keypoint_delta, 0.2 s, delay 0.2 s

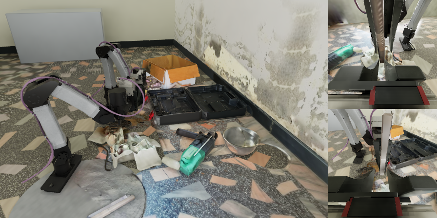R -159 499 983, 12 1 99, 99 0 -12, 40. L -149 535 1010, -13 1 -99, -99 -1 13, 16. Camera 729, 0 48 88, 100 0 0

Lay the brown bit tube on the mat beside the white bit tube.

R507493515499498502508498499 L498497501517500498485499502
